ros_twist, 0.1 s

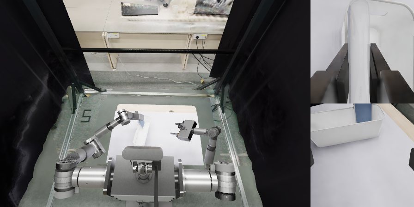R 406 -187 243, 34 74 -57, 91 -42 0, 80. L 541 97 130, 31 -33 -89, -19 -94 29, 11. Camera -152 -45 1419, 55 1 -83, 3 -100 1

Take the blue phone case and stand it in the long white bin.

right_twist: {linear: {x: 0.000, y: 0.000, z: 0.000}, angular: {x: 0.00, y: 0.00, z: 0.00}}
right_gripper: {position: 0.080}
left_twist: {linear: {x: -0.003, y: -0.006, z: -0.013}, angular: {x: 0.00, y: 0.00, z: 0.00}}
left_gripper: {position: 0.000}
